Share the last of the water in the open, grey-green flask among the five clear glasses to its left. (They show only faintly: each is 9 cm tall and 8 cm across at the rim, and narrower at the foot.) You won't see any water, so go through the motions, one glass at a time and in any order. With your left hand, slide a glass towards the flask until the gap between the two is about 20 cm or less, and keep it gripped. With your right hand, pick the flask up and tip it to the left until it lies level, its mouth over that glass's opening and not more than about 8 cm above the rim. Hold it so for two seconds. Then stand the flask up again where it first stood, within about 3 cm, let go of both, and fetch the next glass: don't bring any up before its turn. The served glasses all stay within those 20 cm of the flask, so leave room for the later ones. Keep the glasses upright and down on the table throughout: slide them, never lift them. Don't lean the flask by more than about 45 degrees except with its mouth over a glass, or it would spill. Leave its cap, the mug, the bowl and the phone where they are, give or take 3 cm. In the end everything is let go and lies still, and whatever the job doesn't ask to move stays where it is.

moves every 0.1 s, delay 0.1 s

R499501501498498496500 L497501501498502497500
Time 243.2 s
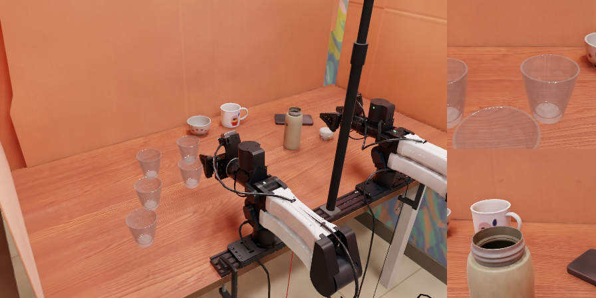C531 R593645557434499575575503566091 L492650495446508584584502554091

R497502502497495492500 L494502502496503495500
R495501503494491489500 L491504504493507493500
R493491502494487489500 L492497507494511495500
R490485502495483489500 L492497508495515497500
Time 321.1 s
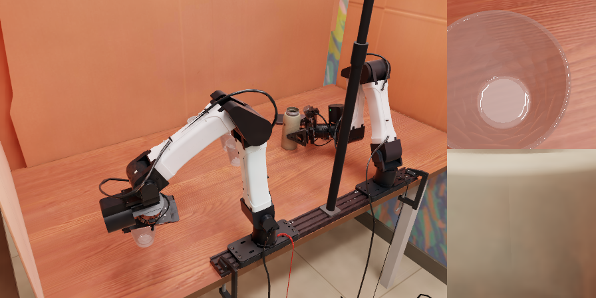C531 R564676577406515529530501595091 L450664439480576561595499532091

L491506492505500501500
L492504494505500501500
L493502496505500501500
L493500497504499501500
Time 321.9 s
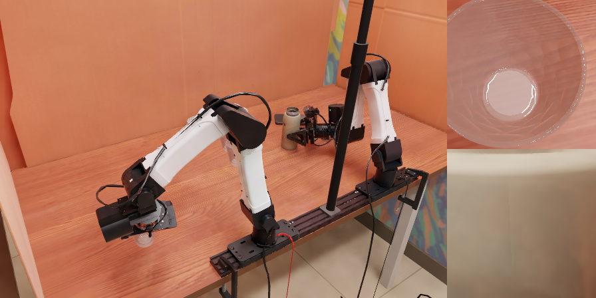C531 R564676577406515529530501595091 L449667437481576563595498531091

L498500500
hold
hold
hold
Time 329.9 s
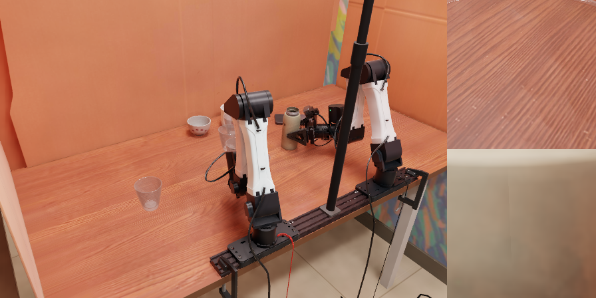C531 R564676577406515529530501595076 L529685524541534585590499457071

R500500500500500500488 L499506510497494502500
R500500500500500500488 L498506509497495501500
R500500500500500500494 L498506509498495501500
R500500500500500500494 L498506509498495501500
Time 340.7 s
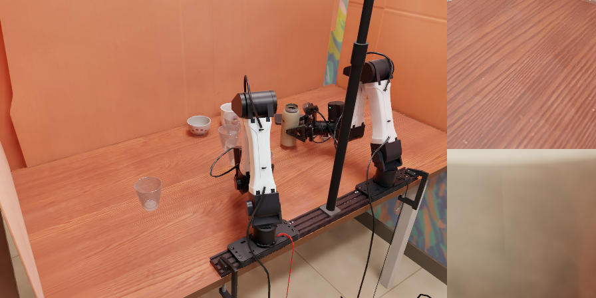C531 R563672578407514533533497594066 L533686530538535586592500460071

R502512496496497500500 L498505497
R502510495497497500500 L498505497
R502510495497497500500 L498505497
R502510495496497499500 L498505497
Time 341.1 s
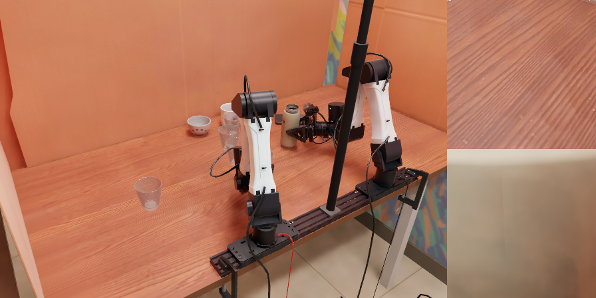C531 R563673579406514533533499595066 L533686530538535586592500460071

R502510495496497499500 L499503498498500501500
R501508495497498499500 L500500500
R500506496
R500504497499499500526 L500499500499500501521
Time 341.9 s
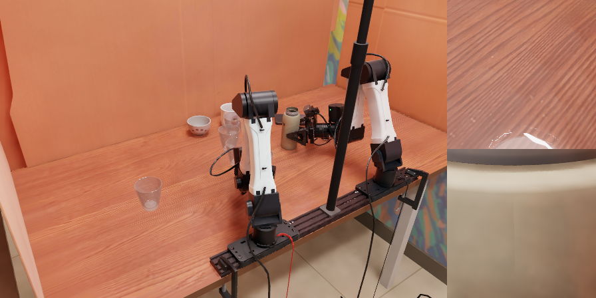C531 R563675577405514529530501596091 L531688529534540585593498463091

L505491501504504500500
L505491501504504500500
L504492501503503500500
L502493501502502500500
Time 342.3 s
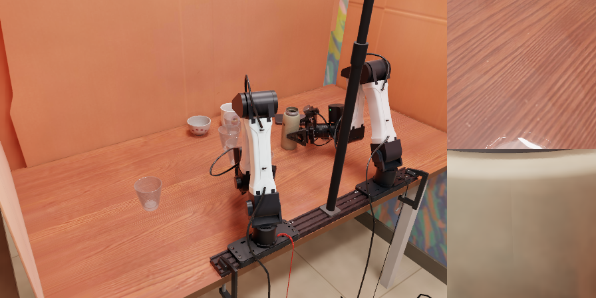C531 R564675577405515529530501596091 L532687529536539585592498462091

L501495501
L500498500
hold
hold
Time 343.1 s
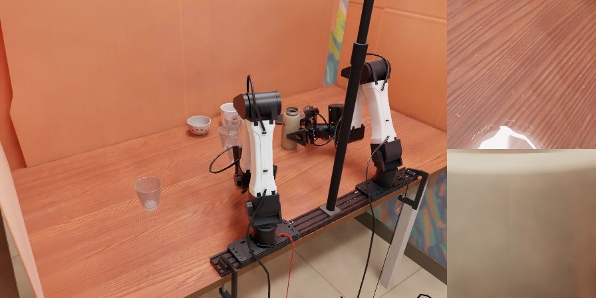C531 R564676577406515529530501595091 L532686526537543582592497460091

L475491476495499505500
L472489480497500506500
L468488484498499506500
L465484490499500506500
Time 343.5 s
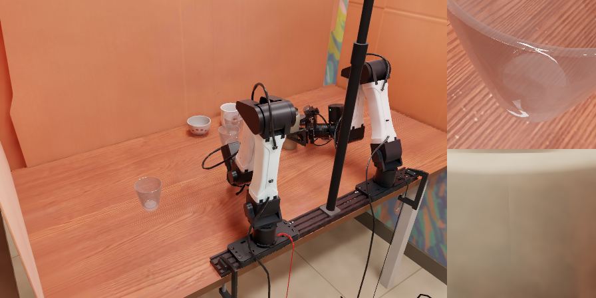C531 R564676577406515529530501595091 L524686516533554578593494465091

L460479498502500506500
L458478500502500507500
L459479499502500506500
L459478498502500506500
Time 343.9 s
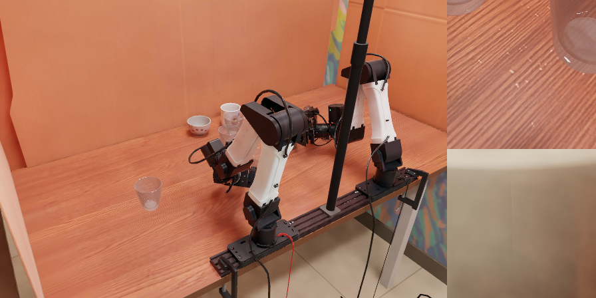C531 R564676577406515529530501595091 L513683512529559575595493469091

L458477497502499506500
L458477495501499507500
L459478493500499506500
L459479491500500506500
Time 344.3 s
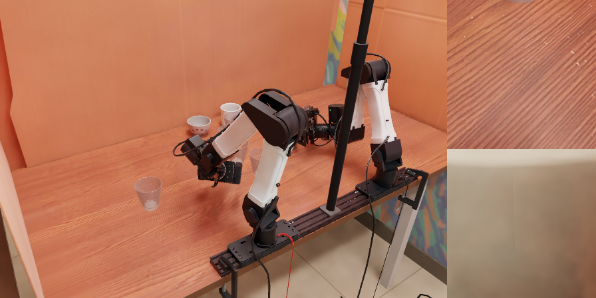C531 R564676577406515529530501595091 L499677508524563574596494474091

L459480490500500505500
L459482488499500505500
L460482487499500505500
L459483486499499505500
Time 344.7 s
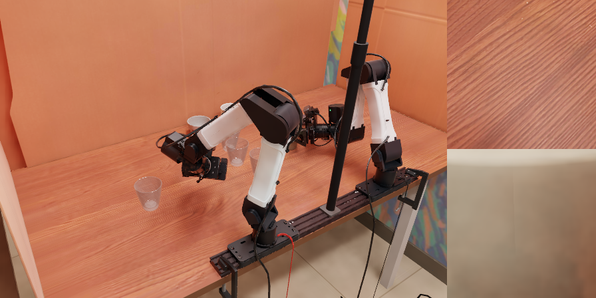C531 R564676577406515529530501595091 L487671502520566572597495478091

L459484484499499505500
L459486483498500504500
L459487482498500504500
L459489481497500504500
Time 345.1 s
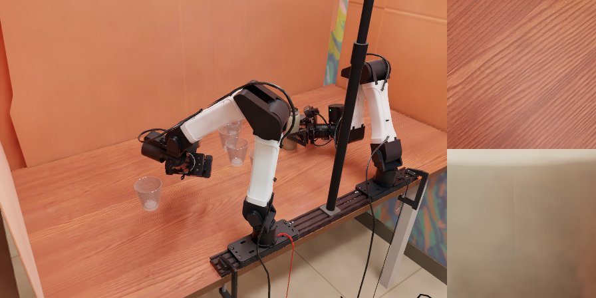C531 R564676577406515529530501595091 L475665496516568571598496481091

L459492479497500504500
L458494478496500504500
L458497476496500504500
L459498475496500503500
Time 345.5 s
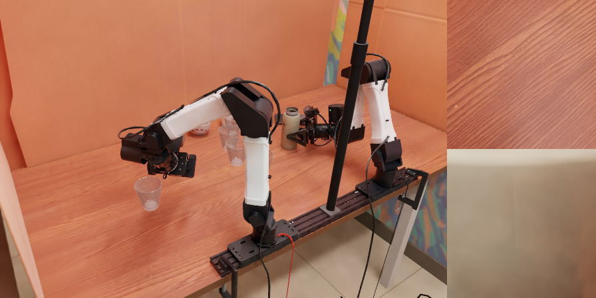C531 R564676577406515529530501595091 L464661490514571569599497483091

L460501473496501503500
L460503473496501503500
L472505481497501502500
L475507483497501502500
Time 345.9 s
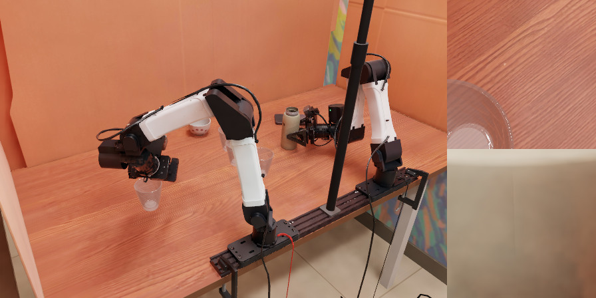C531 R564676577406515529530501595091 L451660481512573567599498484091

L478508484
L475509483
L481509486
L484511490
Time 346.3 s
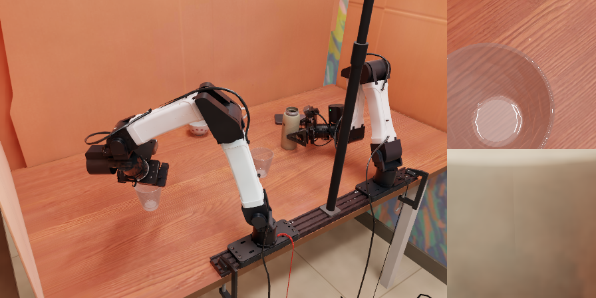C531 R564676577406515529530501595091 L445660477511575566599500484091

L487511492500501499500
L488512492
L489512493
L489511494501500498500
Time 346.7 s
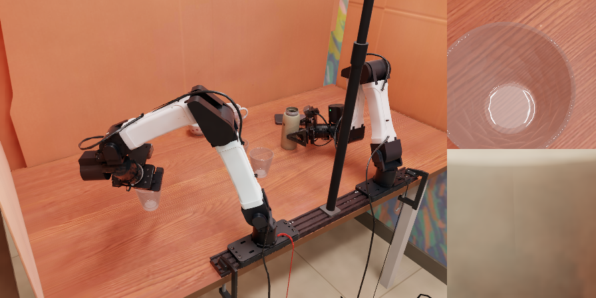C531 R564676577406515529530501595091 L442663475511575566599500483091

L489510494
L489511494
L491509495
L493507497
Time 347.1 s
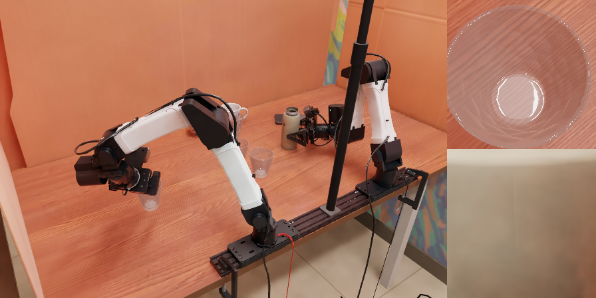C531 R564676577406515529530501595091 L440665474512574566598500482091

L494505497
L495505498
L495505498
L496506498
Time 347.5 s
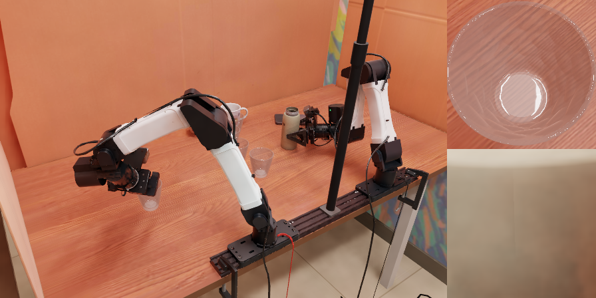C531 R564676577406515529530501595091 L439665473512574566598500482091

L497505498
L498502499
hold
hold
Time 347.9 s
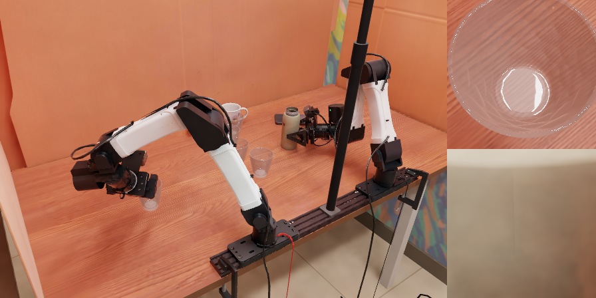C531 R564676577406515529530501595091 L438666473513574566598499483091

hold
hold
hold
R499500500 L501508503505500499500
R498500501 L502516506509500499500
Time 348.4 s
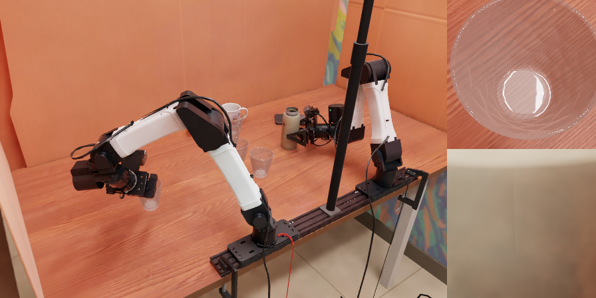C531 R564676577406515529530501595091 L438666473513573567599499483091

R498500501 L505527512514500497500
R497500502 L509534518518501496500
R497500502 L511533523520501495500
R497500503 L511527523520501496500
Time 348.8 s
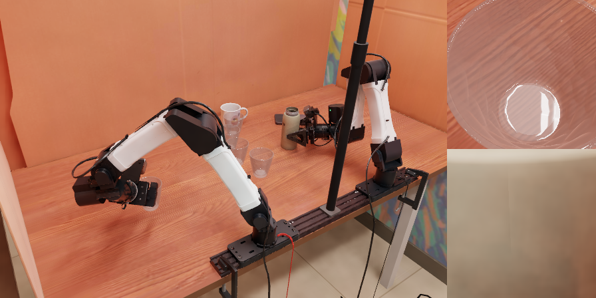C531 R564676577406515530530501595091 L438675476514564576599499483091

R496500503 L510518522517500497500
R496500503 L509512520515500497500
R496500503 L509509519512501497500
R496500502 L509508519511501498500
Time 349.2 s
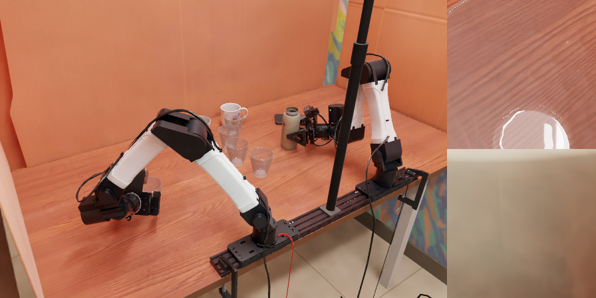C531 R564676578406516530531501595091 L439681481514550585599499484091

R496500502 L509508517509501498500
R496500502 L510507514507501498500
R496500502 L509507512506501497500
R497501502 L509507512506501497500
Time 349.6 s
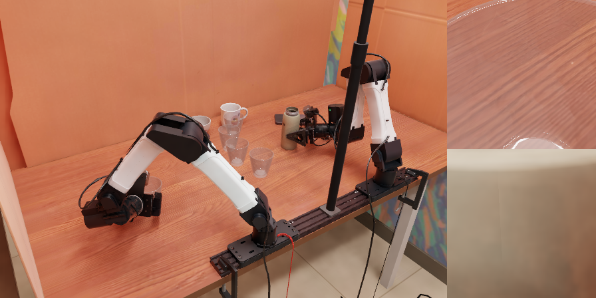C531 R563676578406515530531501595091 L439683484514543589599500484091

R499502501 L509507513506501497500
R500503500 L510507512505501498500
R500503500 L510505509503501498500
R500503500 L509504506502501497500
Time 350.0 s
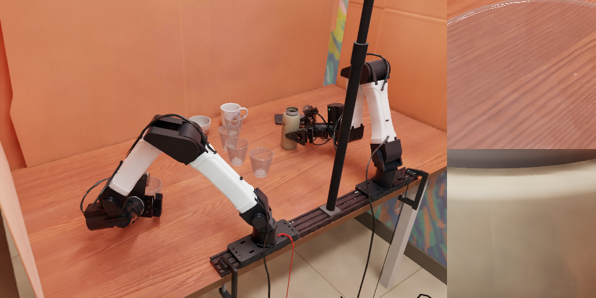C531 R563675578406515530530500595091 L439684487515538591599501484091

L508504505501501497500
L508504505
L507504505
L507503504
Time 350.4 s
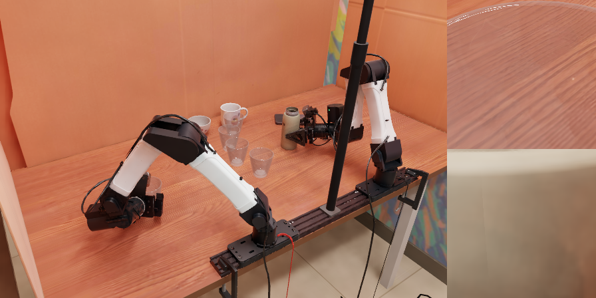C531 R563676578406515530530501595091 L440684487515537592599500484091

L504502502500500499494
L502501500500500499494
L501500500500500499488
L500500500500500500488
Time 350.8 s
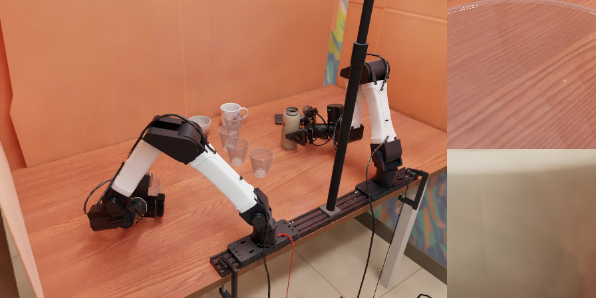C531 R563676578406515530530501595091 L442685488516536592599499483083

L499500500500500500488
L499500500500500500488
L499500500500500500488
L499500500500500500494
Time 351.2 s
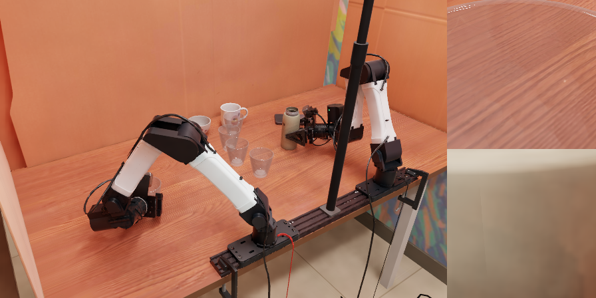C531 R563676578406515530530501595091 L442685488516536592599499483072

L499500500500500500494
L499500500500500500494
L499500500500500500504
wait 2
L506504502
L512508504500501500500
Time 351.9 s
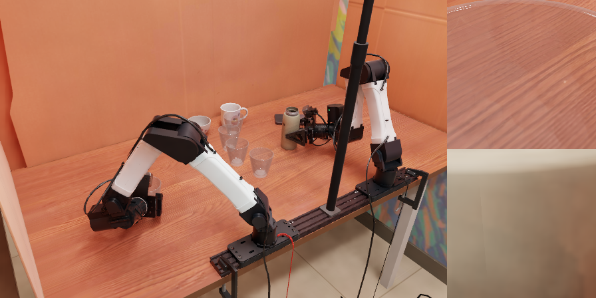C531 R563676578406515530530501595091 L442685488516536592599499483072

L526508507499503499500
L538509508497505499500
L547509508495506499500
L547509507493506500500
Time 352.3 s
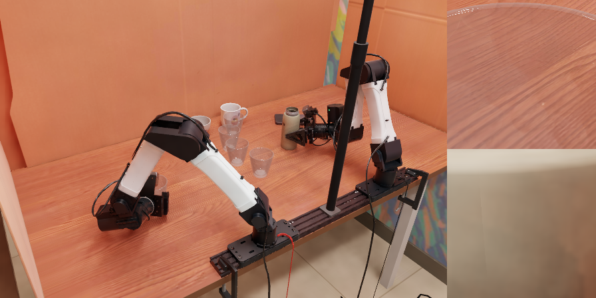C531 R563676578406515530530501595091 L446685491517530594598500483072

L547509505492506500500
L547509504492506501500
L547510503491506501500
L547510503491506501500
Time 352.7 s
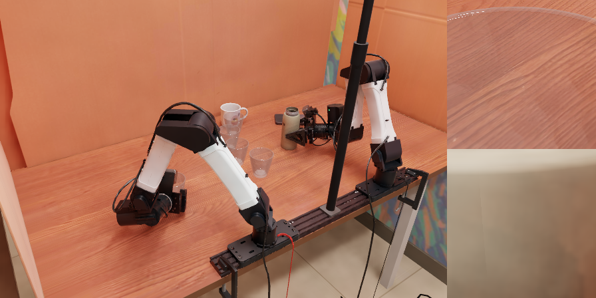C531 R563676578406515530530501595091 L462684495522528593597500477072

L547510503491507501500
L547510502491507501500
L546510501491506501500
L546510500491506501500
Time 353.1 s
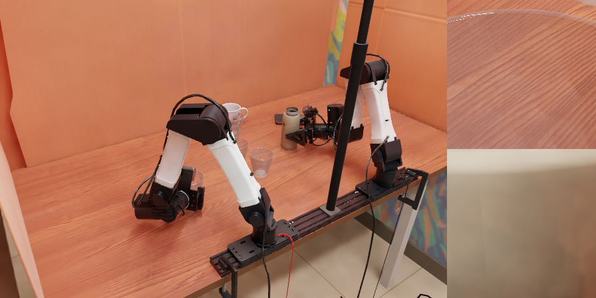C531 R563676578406515530530501595091 L476684498528528592596500471073

L546510499491506501500
L545511499491507502500
L545511498491507502500
L545511498491507502500
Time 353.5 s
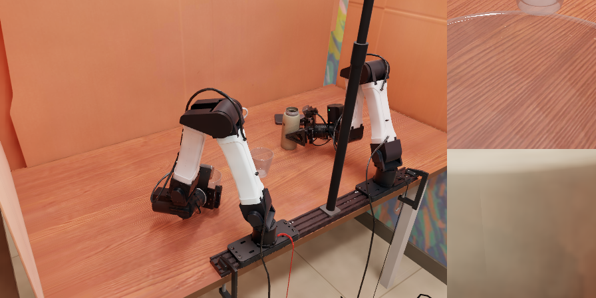C531 R563676578406515530530501595091 L489684500534528590594500465073

L545511497491507502500
L544512496491508502500
L544512495491508502500
L543512494491508502500
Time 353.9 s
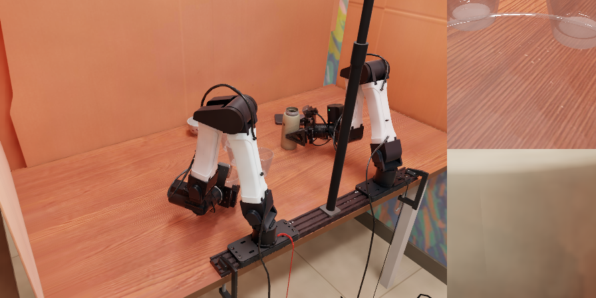C531 R563676578406515530530501595091 L503684501542528586590501456073

L543512493491509502500
L542512493491509503500
L541513493491509504500
L541513493491509503500
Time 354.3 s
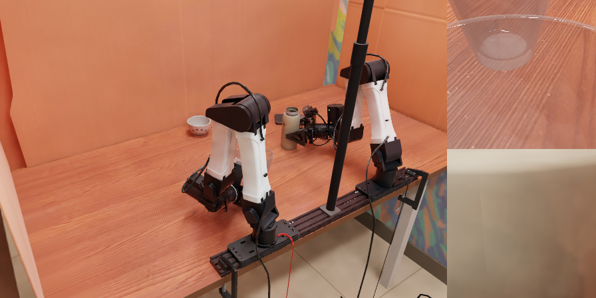C531 R563676578406515530530501595091 L520684501555528579582502442073

L540513494490508502500
L540513494490508502500
L538514495489507502500
L536515496488505502500
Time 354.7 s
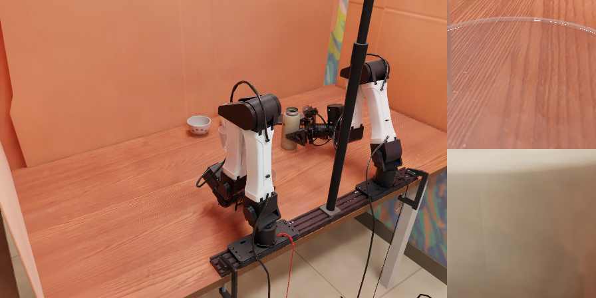C531 R563676578406515530530501595091 L535683501567528569570506429073

L534515499488503501500
L533515501487501500500
L531515504486499500500
L530515508486496501500
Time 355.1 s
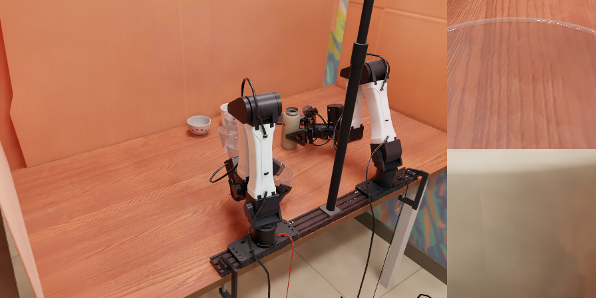C531 R563676578406515530530501595091 L549683503576529558558508419073

L527515513487493501500
L525515517488490502500
L523515522488486502500
L520514525490483503500
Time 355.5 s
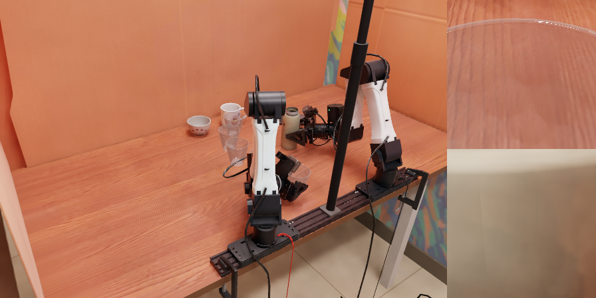C531 R563676578406515530530501595091 L563683505581530551552504415074

L507514521491482504500
R500500500500500500494 L502515521492481504500
R500500500500500500494 L501514520494481505500
R500500500500500500488 L502514519494482505500
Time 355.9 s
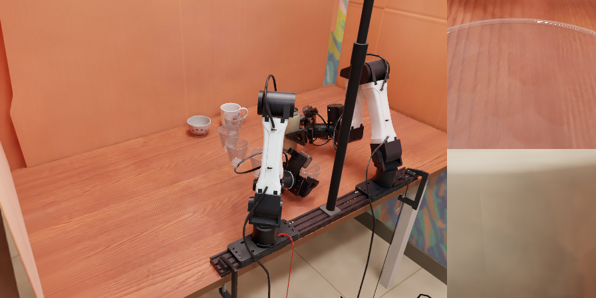C531 R563676578406515530530501595087 L571683510578531554557500418074

R500500500500500500488 L498514516494483505500
R500500500500500500488 L495514514495484505500
R500500500500500500488 L495513512495485505500
R500500500500500500488 L494514510495486505500
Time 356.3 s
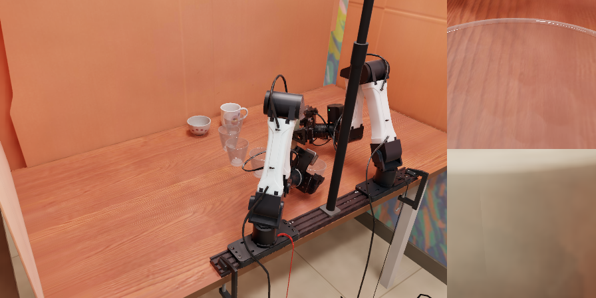C531 R563676578406515530530501595069 L576683514574531559563500422074

R500500500500500500488 L494513509496487504500
R500500500500500500494 L493513508496488504500
R500500500500500500494 L493514507495488504500
R500500500500500500494 L493514506495489504500
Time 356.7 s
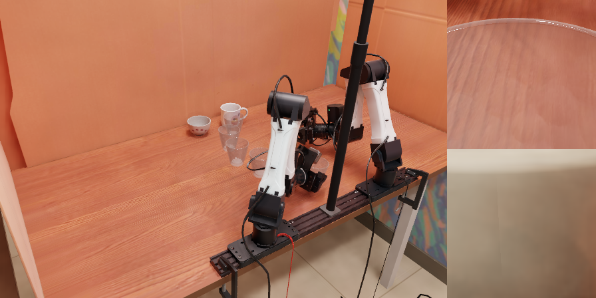C531 R563676578406515530530501595066 L578683517571531563567500426074

R500500500500500500504 L491513505495490504500
L490514503496492504500
L489513502496493505500
L488514501496493505500
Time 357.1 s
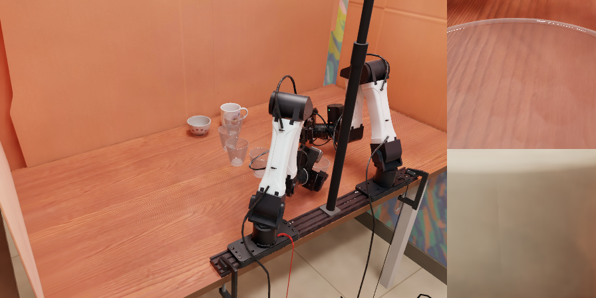C531 R563676578406515530530501595066 L579683518569531565569499428074

L488513501496493505500
L488513501496493505500
L488513501496493505500
L488513501496493505500
R501494495500498500500 L488513501496493505500
R502488491501496500500 L488513501496493505500
R506480483503493498500 L488513500496493505500
R509472474506490496500 L488513500496493505500
R511467465511487495500 L488513500496493505500
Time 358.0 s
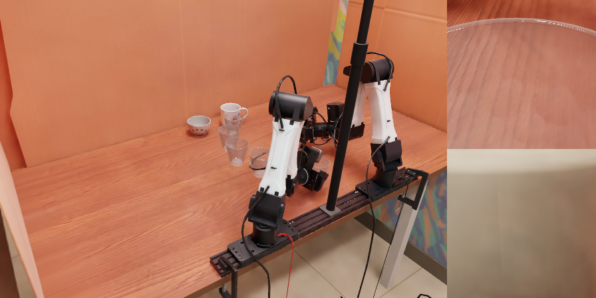C531 R563676576406520527529505596066 L579684518569531566569500428074

R513463465516486495500 L488513500496493505500
R515466466518487495500 L488513500496493505500
R516469466518487495500 L488513500496494504500
R516473466519488495500 L488513500496494504500
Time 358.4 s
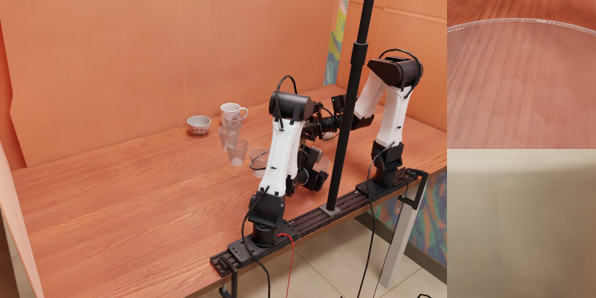C531 R568668566406529519519499598066 L579684518569531566569500428074

R516475466519488495500 L488513500495494505500
R516478465519489494500 L488514500495494505500
R517480466519489494500 L488513500496494504500
R518483467520490493500 L488513500496494504500
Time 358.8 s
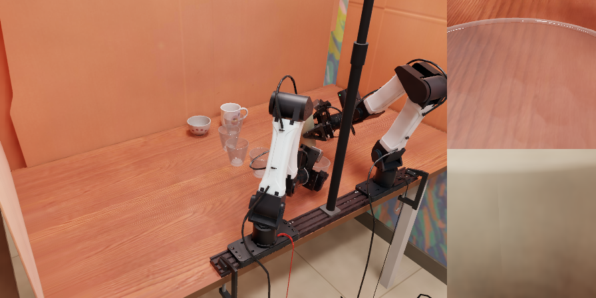C531 R573664555408538513509489599066 L579684518568532566569500428074

R519486469521490492500 L488514499496494504500
R520489472522491491500 L488514499495494505500
R520490475523491490500 L488515499495494505500
R521491478525491488500 L488513500496494504500
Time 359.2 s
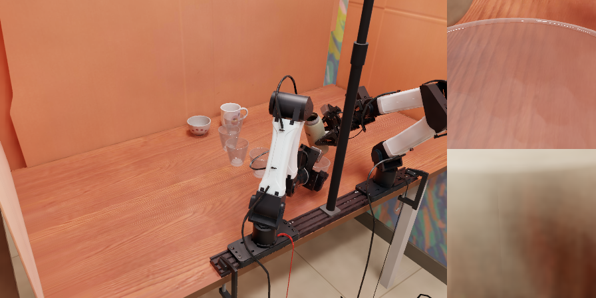C531 R580663543413548509500481598066 L579684518569532566569500428074

R521490481526491487500 L488513500496494504500
R512488492522493492500 L488513499496494504500
R511489496521492491500 L488514499495494505500
R513491494519493487500 L488514499495494505500
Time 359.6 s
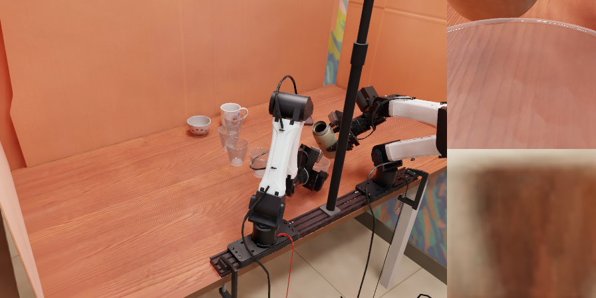C531 R588664535421560513489465593066 L579684518569532566569500428074

R510491495516493491500 L488513500496494504500
R509489501518493489500 L488513500496494504500
R510491502518494486500 L488513500496494505500
R510491504520493483500 L488514499495494505500
